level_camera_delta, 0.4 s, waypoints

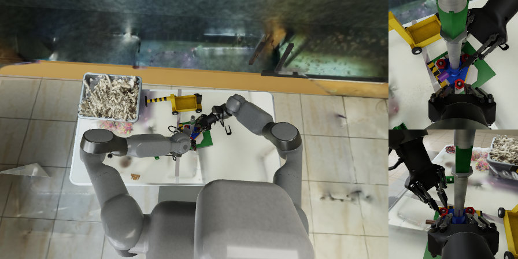R 12 1274 419, -67 71 -21, -31 -1 95, 33. L -2 1294 369, 16 92 36, 92 0 -40, 24. Camera 1388, 1 95 31, 100 -1 0

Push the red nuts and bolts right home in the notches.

R500500500500500500467 L497500505499500501476
